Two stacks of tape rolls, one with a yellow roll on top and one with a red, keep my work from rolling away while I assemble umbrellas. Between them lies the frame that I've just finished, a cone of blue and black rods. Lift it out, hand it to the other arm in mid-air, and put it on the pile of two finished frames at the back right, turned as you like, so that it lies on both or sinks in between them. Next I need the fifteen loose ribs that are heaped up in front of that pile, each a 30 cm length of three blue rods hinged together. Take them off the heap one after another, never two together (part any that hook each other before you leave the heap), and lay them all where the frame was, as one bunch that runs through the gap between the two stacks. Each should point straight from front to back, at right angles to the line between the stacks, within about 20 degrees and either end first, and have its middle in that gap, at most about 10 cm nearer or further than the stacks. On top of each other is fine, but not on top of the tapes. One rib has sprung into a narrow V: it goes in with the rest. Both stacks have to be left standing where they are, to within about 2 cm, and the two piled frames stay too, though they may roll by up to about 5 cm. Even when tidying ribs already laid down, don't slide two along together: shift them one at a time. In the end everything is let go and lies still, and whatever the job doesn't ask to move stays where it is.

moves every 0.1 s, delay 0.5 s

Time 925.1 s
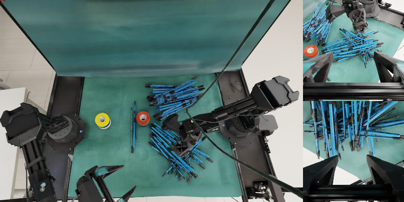C564 R542710292517597483569501573043 L482653260574543551557500418070

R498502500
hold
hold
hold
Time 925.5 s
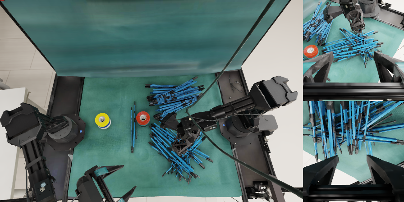C564 R542711294518597483568500573043 L482653260574543551557500418070

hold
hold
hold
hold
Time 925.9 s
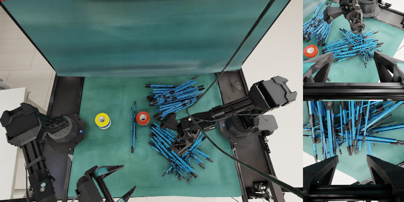C564 R542712294518597484568499573043 L482653260574543551557500418070

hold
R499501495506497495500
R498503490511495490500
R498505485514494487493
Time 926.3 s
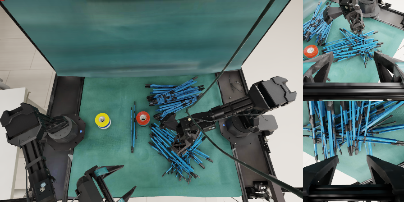C564 R541711294518597484568500573043 L482653260574543551557500418070

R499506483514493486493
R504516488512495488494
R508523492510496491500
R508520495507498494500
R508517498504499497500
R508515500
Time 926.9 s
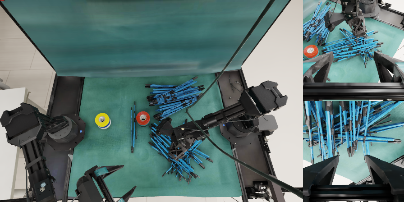C564 R540714290533594501560477576037 L482653260574543551557500418070

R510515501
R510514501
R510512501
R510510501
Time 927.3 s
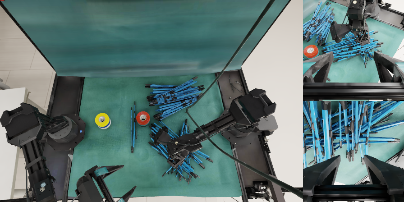C564 R542720289539592509556469576036 L482653260574543551557500418070

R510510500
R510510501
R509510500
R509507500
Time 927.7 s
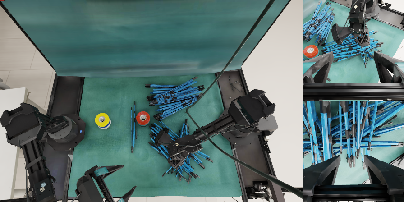C564 R543724289538592509557469576036 L482653260574543551557500418070

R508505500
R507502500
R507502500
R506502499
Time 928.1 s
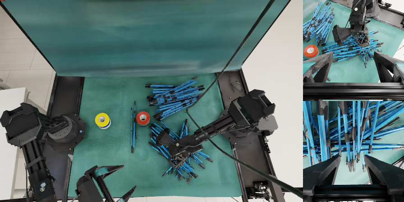C564 R544727290538592509557469576036 L482653260574543551557500418070

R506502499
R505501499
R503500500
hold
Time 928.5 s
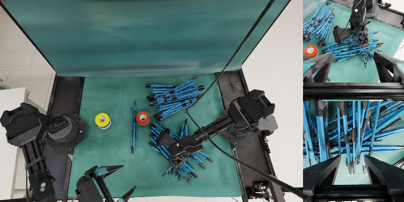C564 R544728290538592509557469576036 L482653260574543551557500418070

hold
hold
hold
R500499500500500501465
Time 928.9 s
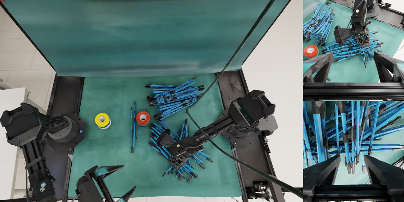C564 R546728290539591510556468576036 L482653260574543551557500418070

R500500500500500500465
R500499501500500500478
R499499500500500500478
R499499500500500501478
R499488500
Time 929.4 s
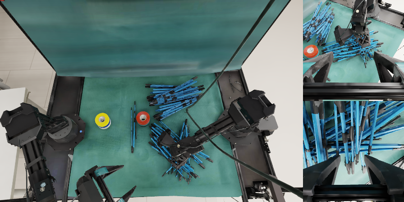C564 R546728290540591510556467576023 L482653260574543551557500418070

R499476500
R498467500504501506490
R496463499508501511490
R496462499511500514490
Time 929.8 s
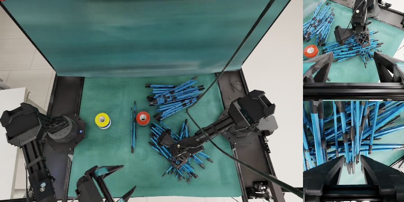C564 R546728290540591510556467576022 L482653260574543551557500418070

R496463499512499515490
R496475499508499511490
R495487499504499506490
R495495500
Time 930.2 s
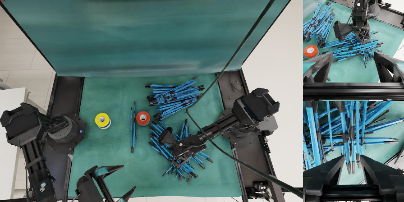C564 R547720291536592514559466573022 L482653260574543551557500418070

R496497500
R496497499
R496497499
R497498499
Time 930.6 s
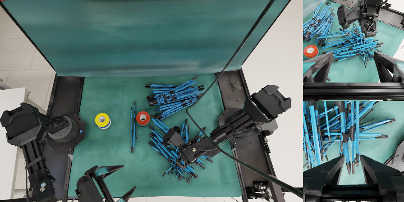C564 R547711290524594525562466570022 L482653260574543551557500418070

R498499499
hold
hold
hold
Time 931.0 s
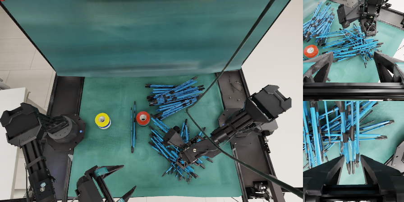C564 R546711291523594525563466570022 L482653260574543551557500418070

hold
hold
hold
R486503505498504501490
